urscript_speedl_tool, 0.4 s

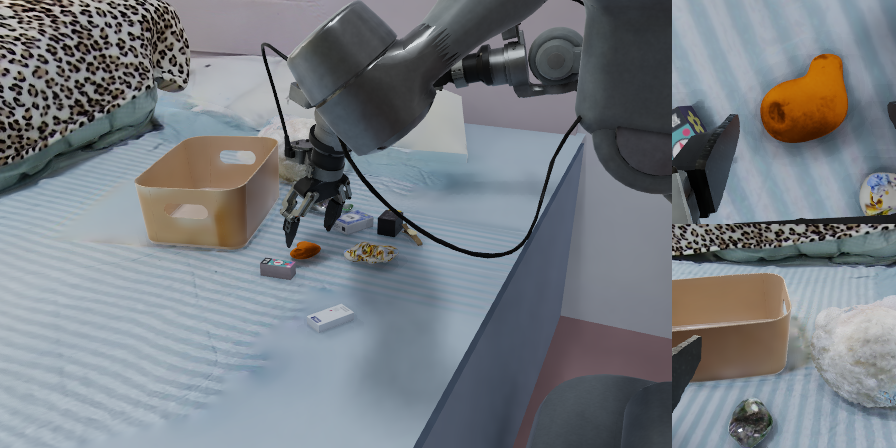R 87 270 1258, -93 25 28, 29 1 96, 100. L -45 462 1031, -21 95 23, 71 -1 71, 79. Camera 499, 0 39 92, 100 0 0

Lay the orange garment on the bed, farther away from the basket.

speedl(in_tool([0.000, 0.000, 0.000, 0.00, 0.00, 0.00]), a=5) # right
rq_move(0) # right
speedl(in_tool([0.000, 0.000, 0.050, 0.00, 0.00, 0.00]), a=5) # left
rq_move(65) # left
